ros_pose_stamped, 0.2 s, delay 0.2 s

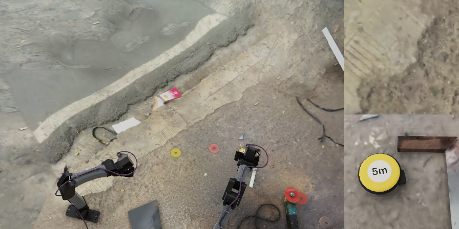R 573 -513 92, 71 -5 -71, -7 -100 1, 92. L 269 214 156, 51 6 -86, 9 -100 -1, 92. Camera -558 -292 1995, 57 14 -81, 24 -97 0
right_pose: {position: {x: 0.5729, y: -0.5131, z: 0.0920}, orientation: {x: 0.923, y: -0.028, z: 0.383, w: 0.018}}
right_gripper: {position: 0.0925}
left_pose: {position: {x: 0.2690, y: 0.2144, z: 0.1560}, orientation: {x: -0.964, y: -0.044, z: -0.263, w: 0.017}}
left_gripper: {position: 0.0919}

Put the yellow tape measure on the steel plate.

right_pose: {position: {x: 0.5939, y: -0.4964, z: 0.0689}, orientation: {x: 0.942, y: -0.059, z: 0.329, w: 0.029}}
right_gripper: {position: 0.0927}
left_pose: {position: {x: 0.2689, y: 0.2146, z: 0.1558}, orientation: {x: -0.964, y: -0.043, z: -0.263, w: 0.017}}
left_gripper: {position: 0.0929}
